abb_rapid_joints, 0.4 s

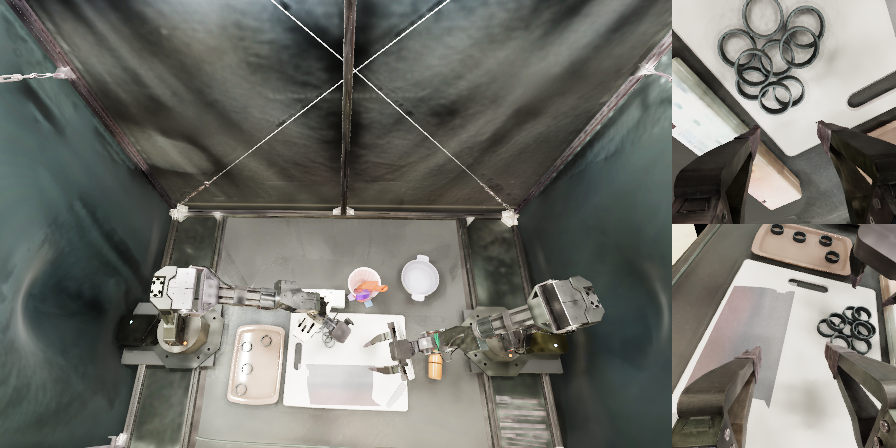R joints 10 -6 61 3 -27 -9, -69 -79 115, -14 88 -46, 97 22 12, 52. L joints 4 15 14 1 62 34, 38 84 61, 0 3 -100, -86 51 1, 46. Camera -219 15 1234, 45 1 -89, 2 -100 0
T_ROB_R: MoveAbsJ [9.9,-6.4,60.7,2.5,-27.0,-9.2], vmax, fine, tool0;
T_ROB_R: g_MoveTo 52.3;
T_ROB_L: MoveAbsJ [3.8,14.6,14.5,1.5,62.3,33.9], vmax, fine, tool0;
T_ROB_L: g_MoveTo 45.6;

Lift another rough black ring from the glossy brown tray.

T_ROB_R: MoveAbsJ [7.2,1.1,62.7,3.4,-47.6,-5.5], vmax, fine, tool0;
T_ROB_R: g_MoveTo 52.4;
T_ROB_L: MoveAbsJ [0.5,2.6,27.6,1.7,59.5,39.6], vmax, fine, tool0;
T_ROB_L: g_MoveTo 54.2;
